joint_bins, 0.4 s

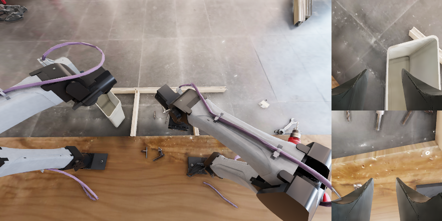R joints 45 81 61 -64 8 52, 161 -143 99, 17 -3 -99, -13 -99 1, 30. L joints -38 85 75 -80 -60 -83, 273 262 204, 53 69 -50, 75 -65 -11, 45. Camera 30 -103 618, 38 3 -92, 4 -100 -2

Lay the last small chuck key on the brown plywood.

90 133 129 130 129 139 73 128 128 128 128 128 128 135
